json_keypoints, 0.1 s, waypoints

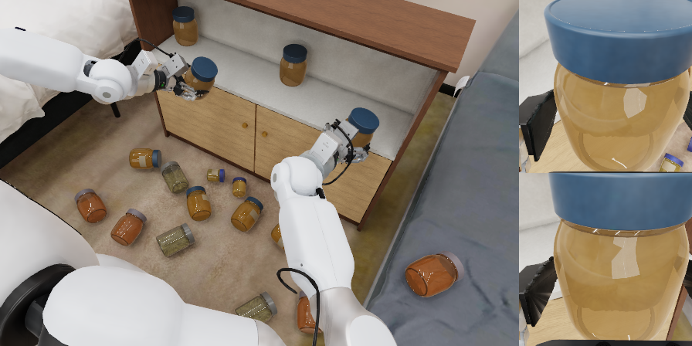R 695 -325 512, 94 -16 -29, -21 -97 -14, 86. L 667 160 497, 85 -23 -47, -43 -83 -36, 86. Camera 6 -415 1171, 53 29 -80, 51 -86 3
{"right": {"points": [581.4, -306.4, 546.9, 705.5, -274.0, 519.4, 683.7, -376.7, 504.3]}, "left": {"points": [565.2, 187.9, 553.2, 644.7, 116.2, 477.4, 690.0, 204.0, 516.1]}}

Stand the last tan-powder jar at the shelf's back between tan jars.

{"right": {"points": [623.7, -316.6, 547.3, 746.9, -295.6, 522.2, 729.6, -379.0, 513.7]}, "left": {"points": [594.6, 169.6, 566.5, 684.3, 96.8, 512.5, 716.5, 175.0, 529.7]}}
